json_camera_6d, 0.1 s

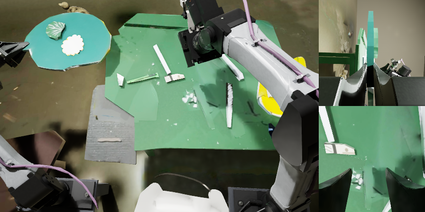R 117 -145 705, -11 -8 99, 95 -31 8, 53. L -471 -215 790, 62 -74 25, -2 -34 -94, 9. Camera 714, -3 -31 -95
{"right": {"position": [0.117, -0.145, 0.705], "rotation": [-0.299, -0.947, -0.115, 0.948, -0.309, 0.081], "gripper": 0.053}, "left": {"position": [-0.471, -0.215, 0.790], "rotation": [-0.781, -0.580, 0.232, -0.024, -0.343, -0.939], "gripper": 0.009}}

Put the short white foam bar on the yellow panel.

{"right": {"position": [0.080, -0.156, 0.711], "rotation": [-0.303, -0.945, -0.122, 0.947, -0.313, 0.073], "gripper": 0.047}, "left": {"position": [-0.471, -0.216, 0.790], "rotation": [-0.781, -0.581, 0.230, -0.023, -0.341, -0.940], "gripper": 0.000}}
